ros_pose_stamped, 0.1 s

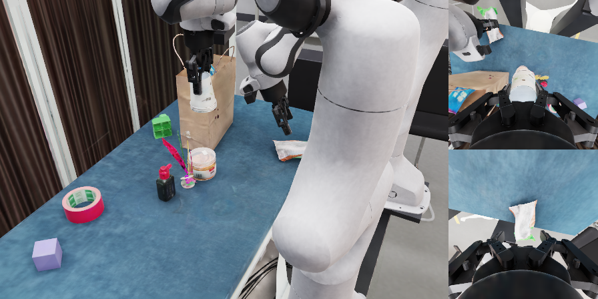R 281 -288 114, -39 -14 -91, 34 -94 0, 85. L 448 -68 310, 2 -3 -100, -22 98 -4, 57. Camera -86 735 764, 42 -71 -57, -87 -49 -2
right_pose: {position: {x: 0.2812, y: -0.2885, z: 0.1138}, orientation: {x: 0.962, y: 0.170, z: -0.212, w: 0.038}}
right_gripper: {position: 0.0849}
left_pose: {position: {x: 0.4483, y: -0.0679, z: 0.3100}, orientation: {x: -0.109, y: 0.994, z: -0.018, w: 0.008}}
left_gripper: {position: 0.0574}

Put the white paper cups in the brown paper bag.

right_pose: {position: {x: 0.2812, y: -0.2885, z: 0.1138}, orientation: {x: 0.962, y: 0.169, z: -0.212, w: 0.038}}
right_gripper: {position: 0.0850}
left_pose: {position: {x: 0.4998, y: -0.0939, z: 0.3475}, orientation: {x: -0.222, y: 0.975, z: -0.002, w: 0.000}}
left_gripper: {position: 0.0570}
